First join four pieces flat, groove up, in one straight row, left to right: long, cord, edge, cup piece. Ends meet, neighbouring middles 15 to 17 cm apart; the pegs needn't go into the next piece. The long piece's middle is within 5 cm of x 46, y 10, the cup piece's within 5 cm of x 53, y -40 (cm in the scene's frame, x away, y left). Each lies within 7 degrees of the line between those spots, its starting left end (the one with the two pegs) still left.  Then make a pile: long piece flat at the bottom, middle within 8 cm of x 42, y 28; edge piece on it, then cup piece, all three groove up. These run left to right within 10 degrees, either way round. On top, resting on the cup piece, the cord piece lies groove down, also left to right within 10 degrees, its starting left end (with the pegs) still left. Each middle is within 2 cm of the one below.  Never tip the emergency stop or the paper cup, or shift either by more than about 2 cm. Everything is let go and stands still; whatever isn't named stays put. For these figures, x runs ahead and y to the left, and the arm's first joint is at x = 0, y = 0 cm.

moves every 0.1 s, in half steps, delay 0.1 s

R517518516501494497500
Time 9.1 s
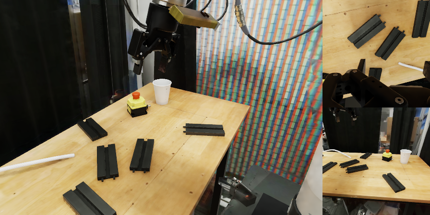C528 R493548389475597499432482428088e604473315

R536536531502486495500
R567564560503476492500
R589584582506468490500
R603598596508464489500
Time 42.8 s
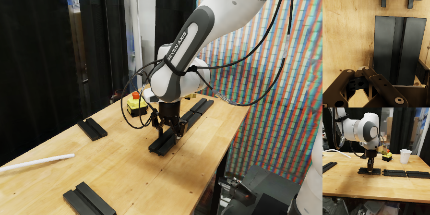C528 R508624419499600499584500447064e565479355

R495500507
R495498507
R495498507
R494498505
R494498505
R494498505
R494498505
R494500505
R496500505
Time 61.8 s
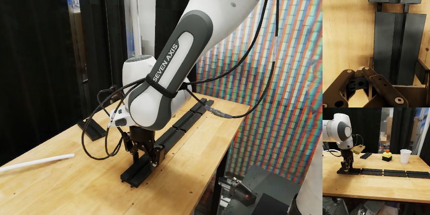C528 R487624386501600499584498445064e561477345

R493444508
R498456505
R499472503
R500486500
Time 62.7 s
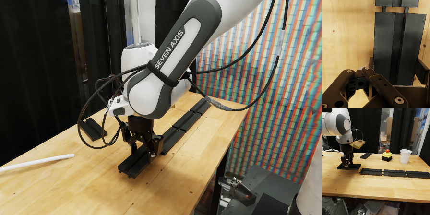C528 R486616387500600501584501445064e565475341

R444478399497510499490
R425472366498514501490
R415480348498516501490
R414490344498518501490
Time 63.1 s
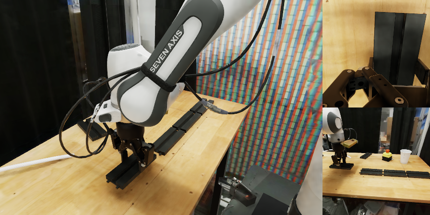C528 R479614373500600500581500442064e564475339

R427520371497516499490
R439548399497512499490
R457566441499508498490
R463572472
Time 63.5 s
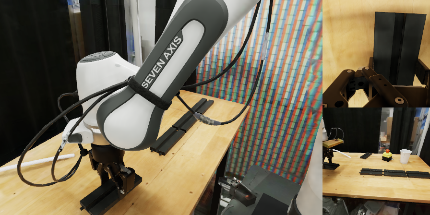C528 R470615352500600500577500437064e561475335

R469556491
R473536500
R475520504
R478510505
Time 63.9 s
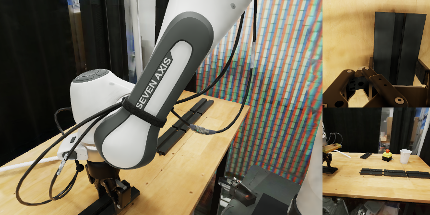C528 R468622349501600499576498435064e555478338

R480508506
R482508505
R484508504
R486510503
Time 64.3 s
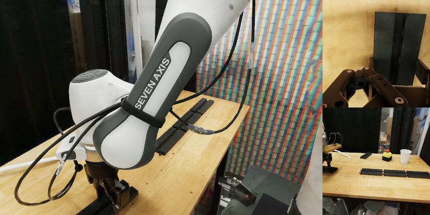C528 R467622349500600499576500435064e554478338

R489508501
R492506502
R492504502
R494504501
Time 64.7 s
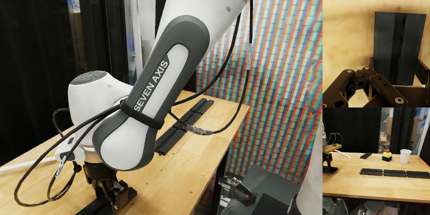C528 R467623349500600499576500435064e554479338

R494504501
R494504501
R494504501
R494504501
R496504500
R497502499
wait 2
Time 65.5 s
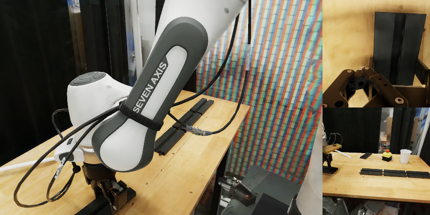C528 R466623349500600500576500435064e553479338

hold
R500504500
R500508500
R500510500
R500512500
R500508500500500500525
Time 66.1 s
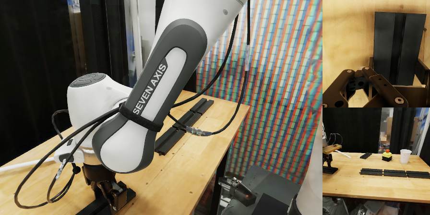C528 R466624349500600500576500435064e552479339

R500504500500500500525
R500504500500500500525
R500504500499500498515
R504472503499500498505
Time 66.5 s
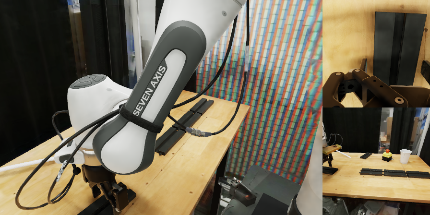C528 R466624349499600500576500435088e552479339

R505440506
R532414544499498498500
R561396579
R592418619498494496500
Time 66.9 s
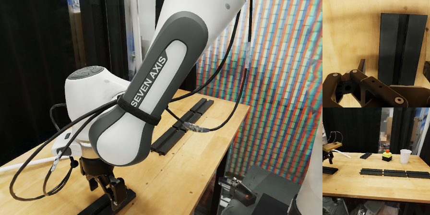C528 R465619353499600501576501435088e555478338

R614446639498492496500
R627476644496492497500
R629492638496492497500
R624496632495492498500
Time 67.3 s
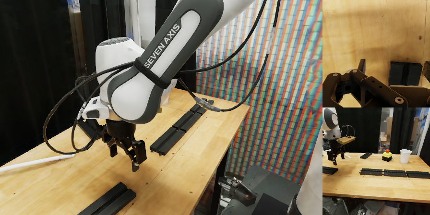C528 R479611380500600502578502437088e566474339

R617494631495490498500
R611492630496490500500
R608492629496490500500
R605492631496490500500
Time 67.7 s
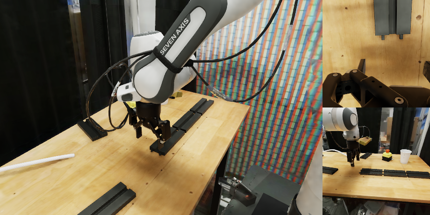C528 R494611400501600502579501439088e569474342

R600492635496490500500
R595494638494490501500
R592498641494490501500
R590502641493490499500
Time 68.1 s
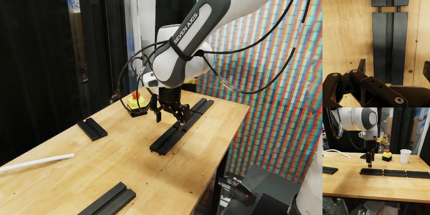C528 R510609423500600504581502442088e572475347

R585506641493490499500
R573512625491492500500
R561520610491492500500
R542526582489494501500
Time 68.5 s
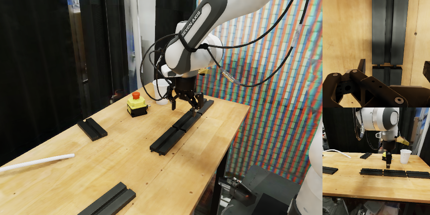C528 R527609448501600505583501444088e570478357

R528530560490496503500
R511524530490496503500
R500514509492496502500
R494504496493496504500
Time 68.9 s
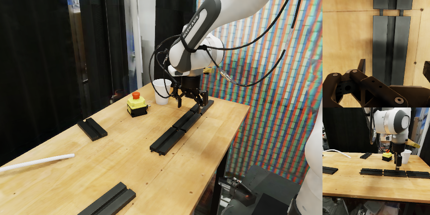C528 R531613456502600504583500445088e568481363

R493498490493496504500
R495496489493496504500
R494498488493498504500
R494498488493498504500
R495498487493498504500
R495498487493498504500
R495498487493498504500
R495498487493498504500
R495498487493498504500
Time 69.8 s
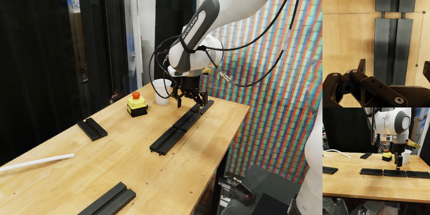C528 R531613457502600504584500445088e568482364

R495498489493498504500
R495498491495498503500
R497498495
hold
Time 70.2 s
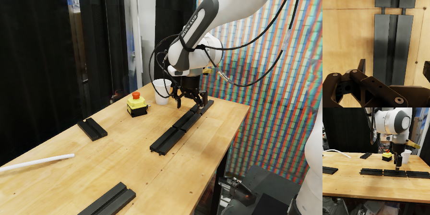C528 R530613456501600501584500446088e568482364

hold
hold
hold
hold
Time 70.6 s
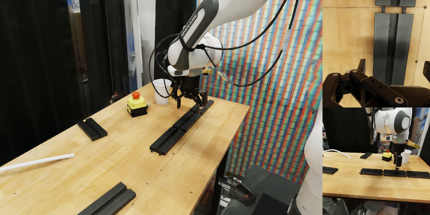C528 R530613455501600501584500446088e568482364

hold
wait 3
R500522500
R499544503
R499560503
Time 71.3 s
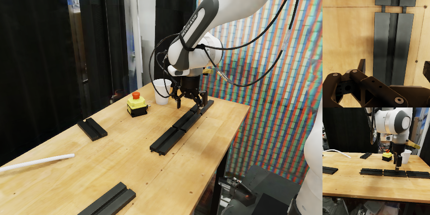C528 R530614455501600500584499446088e568482365

R499572507
R498564510
R498554510
R497534513
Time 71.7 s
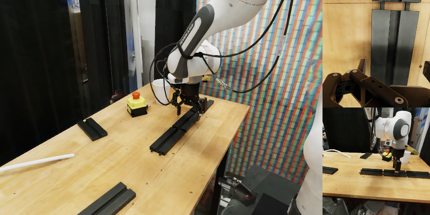C528 R530622454501600498584498446088e566484368

R497520513
R496508513505500502460
R496502513505500502460
R495502512505500502460
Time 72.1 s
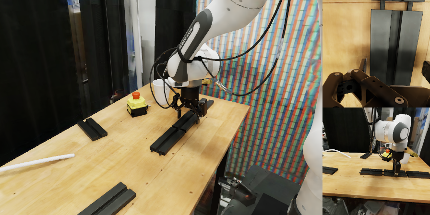C528 R530624454501600498584498446080e565486369

R497504511505500502470
R497480508505500502480
R499454507505500502481
R499438507505500502481
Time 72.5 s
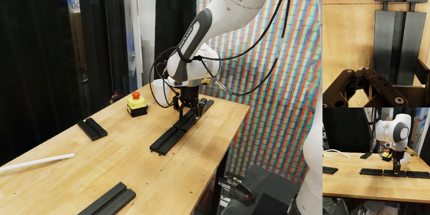C528 R530624455501600499584499446064e565485369

R501430502
R504446500
R507466496
R510486497
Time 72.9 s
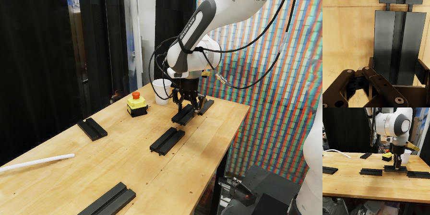C528 R529615456499600500584501446064e567483366

R510496497
R512500496
R510498497
R510498497
R510498497
R510498497
R510498497
R510498497
R510498497
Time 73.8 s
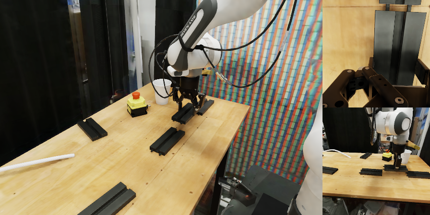C528 R529614456499600500584501446064e568482365

R507498496
R504498495
R502498495
hold
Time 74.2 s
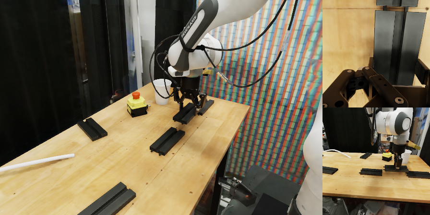C528 R530614456500600500584500446064e568482365

hold
hold
hold
R496502502
R496502502
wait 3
R484500477
R467498449500502500490
